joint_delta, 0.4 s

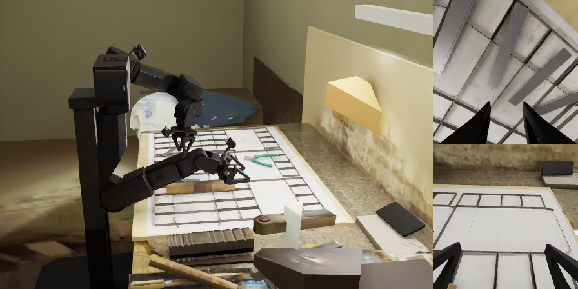R joints 2 5 -3 -113 -4 0 43, 442 -240 108, 93 -3 -37, -2 -100 2, 100. L joints 62 -31 -89 113 60 -64 -81, 248 90 83, -9 -3 -100, -55 83 2, 38. Camera 129 -1758 781, 13 93 -34, 99 -14 0

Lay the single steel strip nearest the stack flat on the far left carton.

R500500500500500500500499 L519567423534432483497499
